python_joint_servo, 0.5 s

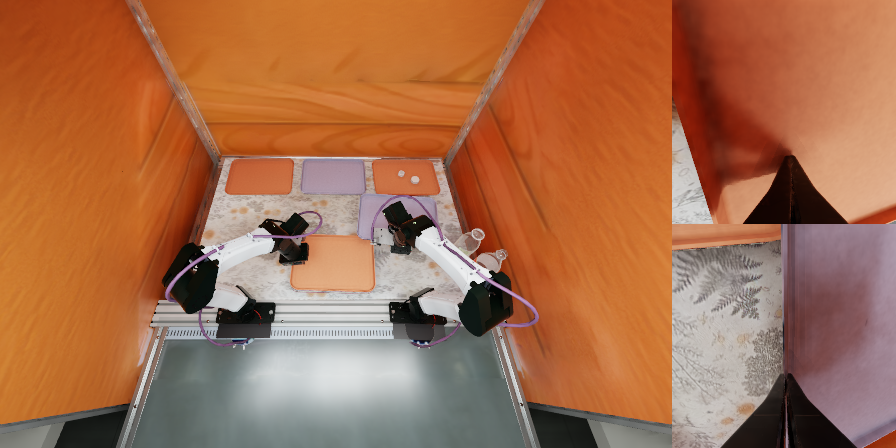R joints 29 68 51 -57 15 -59, 231 -237 117, 33 -11 -94, 93 -10 35, 2. L joints -41 79 45 -44 12 -41, 173 111 62, 1 -30 -96, 0 -96 30, 0. Camera -176 4 944, 50 -2 -86, 0 -100 2
right.servo_j([0.506, 1.191, 0.888, -0.998, 0.256, -1.026])
right.gripper.move(0.002)
left.servo_j([-0.707, 1.384, 0.794, -0.773, 0.217, -0.724])
left.gripper.move(0.000)

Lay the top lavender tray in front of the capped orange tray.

right.servo_j([0.029, 1.335, 0.788, -0.647, 0.007, -1.603])
right.gripper.move(0.000)
left.servo_j([-0.709, 1.409, 0.782, -0.718, 0.178, -0.736])
